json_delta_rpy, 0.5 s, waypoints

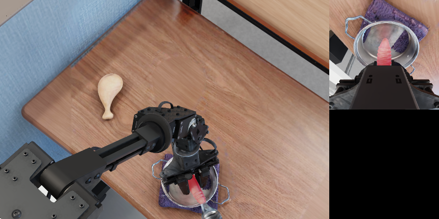R 237 -41 72, -15 -30 -94, 92 -40 -2, 20. Camera 45 -156 855, 30 28 -91, 68 -74 0

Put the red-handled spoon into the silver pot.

{"arm": {"position": {"x": -0.3, "y": 5.2, "z": -16.0}, "rotation": {"roll": -0.3, "pitch": 0.1, "yaw": 0.2}, "grip": 0.00}}
